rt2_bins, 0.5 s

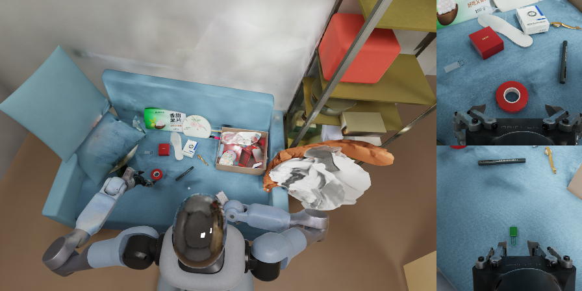R 340 -9 69, 42 34 -84, 67 -74 4, 35. L 449 384 73, 55 -29 -78, -49 -87 -2, 98. Camera -105 -42 1425, 51 2 -86, 8 -100 2

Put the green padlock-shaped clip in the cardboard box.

0 131 134 121 128 128 128 171 133 130 120 128 128 128 14
